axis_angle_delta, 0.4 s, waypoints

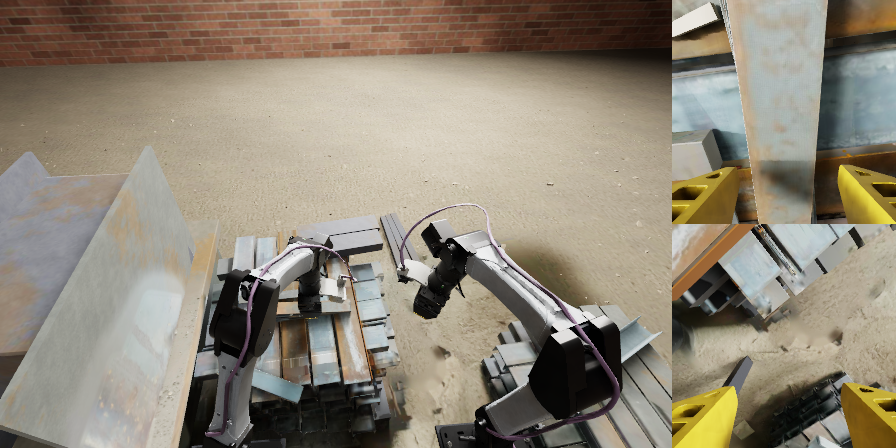R 281 -185 165, 10 18 -98, 85 -53 -1, 59. L 359 107 48, -2 1 -100, -100 2 2, 55. Camera -110 63 858, 70 -4 -71, -7 -100 -1

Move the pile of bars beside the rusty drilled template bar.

left position: 0.2 0.0 -3.3; rotation: -0.69 -0.60 0.40 1.1; gripper: 5.4
